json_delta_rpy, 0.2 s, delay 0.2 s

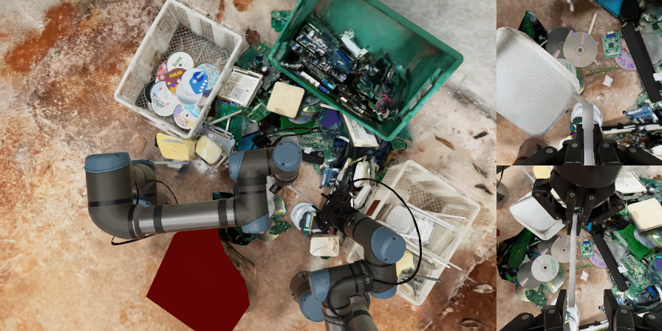R 357 -172 438, 10 45 -89, 99 -16 3, 44. L 363 -44 360, -17 -14 -98, 97 -21 -14, 12. Camera 324 57 1482, 3 3 -100, 46 -89 -1

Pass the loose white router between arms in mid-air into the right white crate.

{"right": {"position": {"x": -0.4, "y": -0.3, "z": 0.0}, "rotation": {"roll": -0.1, "pitch": 0.0, "yaw": -0.2}}, "left": {"grip": 0.00}}
